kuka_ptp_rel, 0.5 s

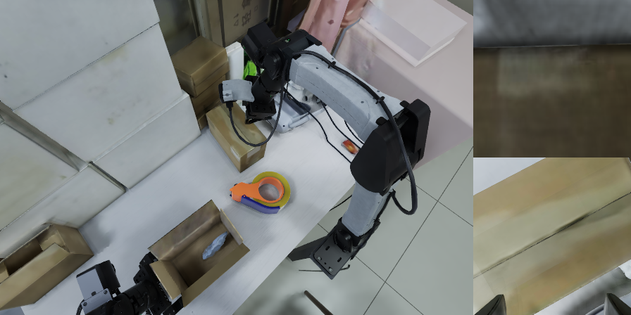R joints -8 108 101 -69 -15 -61, 413 -295 171, 28 22 -94, 81 -58 11, 53. L joints -13 94 48 -36 45 -102, 243 100 56, -6 -71 -70, 100 -9 0, 95. Camera 145 -5 750, 30 -28 -91, -69 -73 0

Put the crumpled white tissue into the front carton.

R: PTP_REL {A1 -4.59, A2 6.83, A3 5.66, A4 2.65, A5 -0.92, A6 0.38}
R: GRIP(53.9)
L: GRIP(88.1)
